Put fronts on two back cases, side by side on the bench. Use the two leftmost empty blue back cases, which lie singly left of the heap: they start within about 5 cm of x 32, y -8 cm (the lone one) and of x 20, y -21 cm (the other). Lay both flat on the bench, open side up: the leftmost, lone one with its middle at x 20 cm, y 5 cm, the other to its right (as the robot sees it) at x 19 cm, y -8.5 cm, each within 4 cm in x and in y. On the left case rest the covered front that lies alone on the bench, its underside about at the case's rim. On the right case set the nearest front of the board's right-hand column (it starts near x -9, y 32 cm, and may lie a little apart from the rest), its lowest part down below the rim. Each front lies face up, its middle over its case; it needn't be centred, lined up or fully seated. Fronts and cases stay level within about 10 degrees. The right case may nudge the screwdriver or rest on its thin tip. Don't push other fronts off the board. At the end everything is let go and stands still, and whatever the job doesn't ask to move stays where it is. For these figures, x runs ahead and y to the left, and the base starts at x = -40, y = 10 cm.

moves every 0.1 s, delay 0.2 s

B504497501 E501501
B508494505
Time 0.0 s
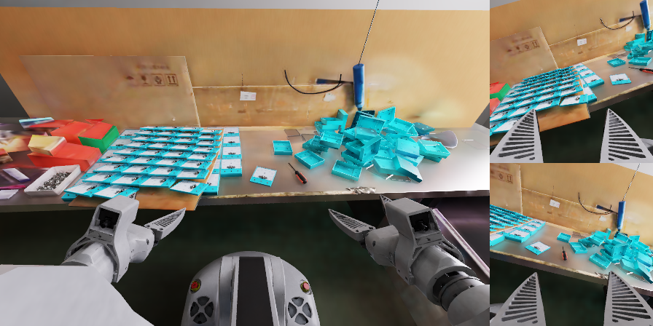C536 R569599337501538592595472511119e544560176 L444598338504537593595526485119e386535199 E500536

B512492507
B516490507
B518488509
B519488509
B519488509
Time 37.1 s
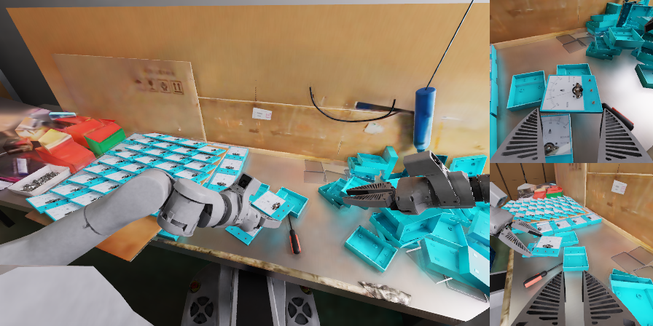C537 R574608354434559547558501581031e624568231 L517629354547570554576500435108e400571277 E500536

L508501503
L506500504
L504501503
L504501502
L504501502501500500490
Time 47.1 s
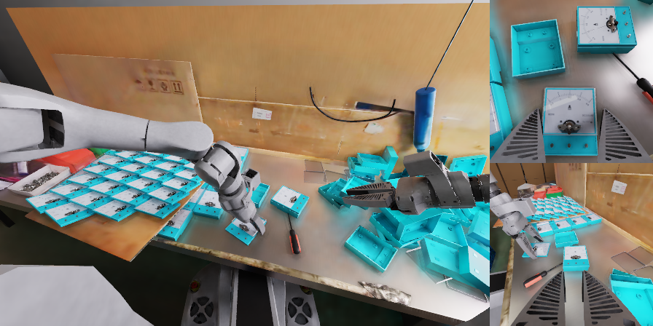C537 R574608354434559547558501581031e624568231 L504645357520594527581500441107e416522316 E500536

hold
hold
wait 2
L500500501500500500471
L500500501500500500471
L500500500500500500487
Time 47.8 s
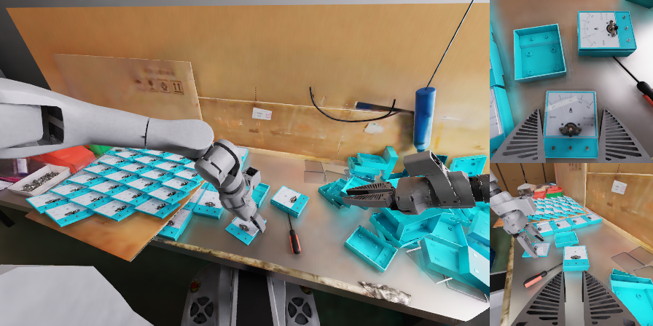C537 R574608354434559547558501581031e624568231 L504644357520594528581500442091e416520317 E500536

L500500500500500500487
L500500500500500500487
L500488500
L500475500
L501465511500498500490
L502461522500497500490
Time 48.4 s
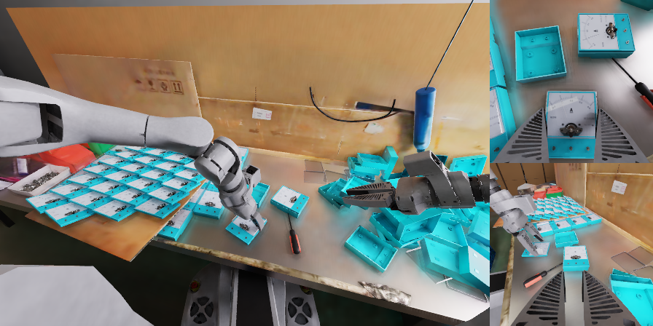C537 R574608354434559547558501581031e624568231 L504640357520594527581500442091e417518317 E500536

L504475534501496501490
L505490538501496501490e523485509
L507498536500495500490e526489510
L505497526501497500490
L505499526501497500490
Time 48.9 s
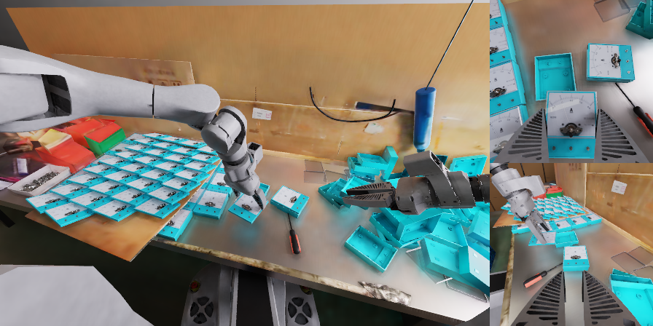C537 R574608354434559547558501581031e624568231 L506630372518594528585500448091e423511319 E500536

L506501531500496500490
L507501536500496501490
L506501523
L505504519500497500490
L504506520500497500490
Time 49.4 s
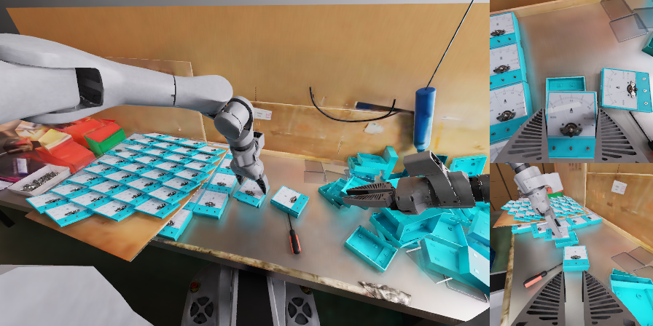C537 R574608354434559547558501581031e624568231 L508630386516594530588500453091e433510322 E500536

L504507520500497500490
L504506516
L502504511500499500490
L501507505
L500509501
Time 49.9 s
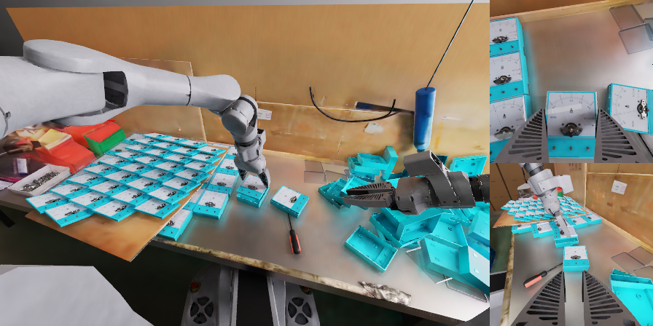C537 R574608354434559547558501581031e624568231 L510632395515594531590500457091e440511324 E500536

L500510499
L499508500
L499507501
L499507501
L499507501
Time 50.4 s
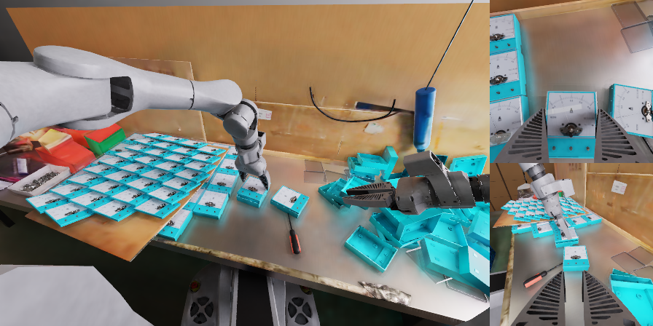C537 R574608354434559547558501581031e624568231 L510635395515594531590500457091e441513324 E500536

L499507501
L499505501
L499503500
hold
hold
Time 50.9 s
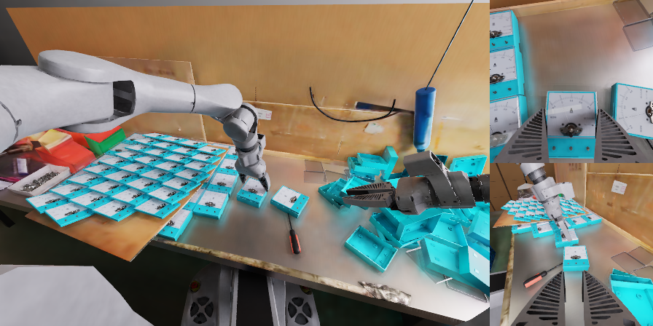C537 R574608354434559547558501581031e624568231 L510637395515594531590500457091e442514324 E500536

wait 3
L499500501500499501518
L499499501500499501518
L501490500500500500514
L500480499
L497469494
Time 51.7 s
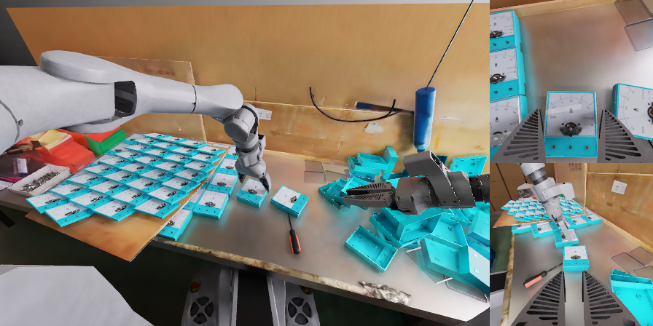C537 R574608354434559547558501581031e624568231 L510637395514594531590500457107e441513324 E500536

L494464490
L490461484
L488460479
L488464481
L490468484
